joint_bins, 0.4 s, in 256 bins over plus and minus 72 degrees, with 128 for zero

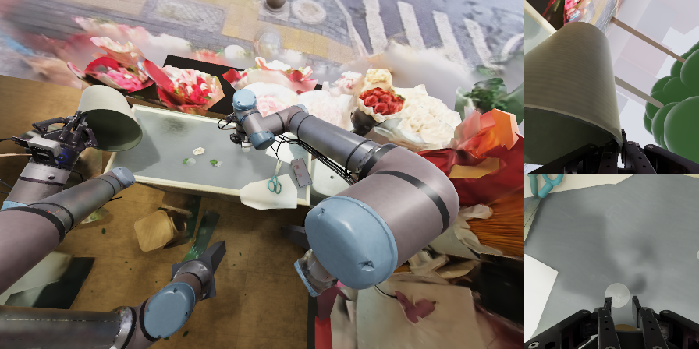R joints 105 -63 98 -125 -90 20, 556 -23 50, -1 0 -100, 9 100 0, 30. L joints 111 -56 113 -239 -133 61, 621 487 297, 92 -38 2, 17 45 88, 6. Camera 205 46 773, 24 -16 -96, -22 -97 11

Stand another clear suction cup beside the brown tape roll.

143 136 110 137 128 143 87 128 128 128 128 128 128 0
